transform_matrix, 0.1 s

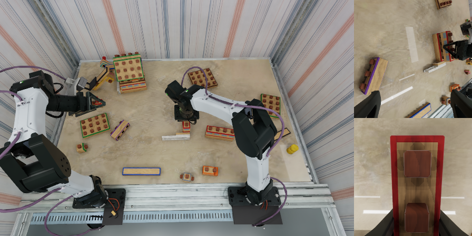R 335 -47 61, 25 -1 -97, 1 -100 1, 31. L 302 295 217, 34 -66 -67, -15 -74 65, 69. Camera -113 -6 845, 49 0 -87, -2 -100 -1
right matrix: 0.968 0.008 0.252 0.335 0.010 -1.000 -0.008 -0.047 0.252 0.010 -0.968 0.061; gripper: 0.031
left matrix: 0.930 -0.150 0.335 0.302 0.118 -0.741 -0.661 0.295 0.348 0.654 -0.672 0.217; gripper: 0.069

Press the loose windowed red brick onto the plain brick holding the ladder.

right matrix: 0.968 0.008 0.251 0.336 0.006 -1.000 0.007 -0.047 0.251 -0.005 -0.968 0.062; gripper: 0.000
left matrix: 0.930 -0.150 0.335 0.302 0.118 -0.741 -0.661 0.295 0.347 0.655 -0.672 0.217; gripper: 0.070
